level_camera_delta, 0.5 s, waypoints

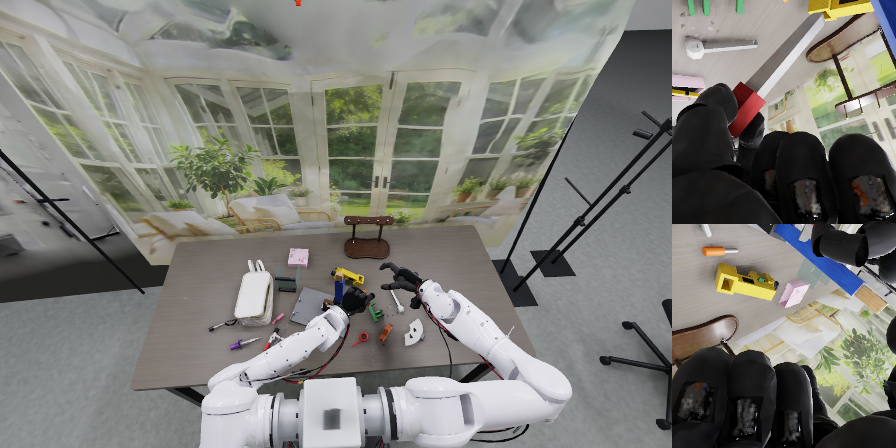R 175 1010 569, -93 38 -4, -4 -21 -98, 72, tips -45 -107 209, -32 -196 207, -10 -118 108, 4 -116 106, 15 -113 97. L 108 1091 520, 51 84 16, 40 -39 83, 13, tips -8 146 195, -1 153 180, -8 128 111, 4 125 96, 20 119 86. Camera 1268, -1 76 65, 100 1 0

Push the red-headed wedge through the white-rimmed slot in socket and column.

R478532529442513477502t501500500i501501500l500500500 L529589522490478562487t500500500i500500500m500500500
